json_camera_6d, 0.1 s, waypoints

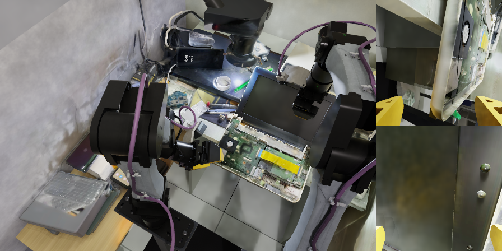R 350 -80 773, 15 34 93, 48 -85 23, 93. L 72 100 768, 87 27 41, 48 -34 -81, 62. Camera 868, 0 -55 -83
{"right": {"position": [0.350, -0.080, 0.773], "rotation": [-0.865, -0.407, 0.292, 0.477, -0.848, 0.232], "gripper": 0.093}, "left": {"position": [0.072, 0.100, 0.768], "rotation": [0.081, -0.903, 0.423, 0.482, -0.336, -0.809], "gripper": 0.062}}

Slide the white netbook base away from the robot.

{"right": {"position": [0.346, -0.068, 0.780], "rotation": [-0.870, -0.407, 0.277, 0.483, -0.814, 0.323], "gripper": 0.093}, "left": {"position": [0.080, 0.098, 0.762], "rotation": [0.076, -0.896, 0.438, 0.435, -0.366, -0.823], "gripper": 0.062}}
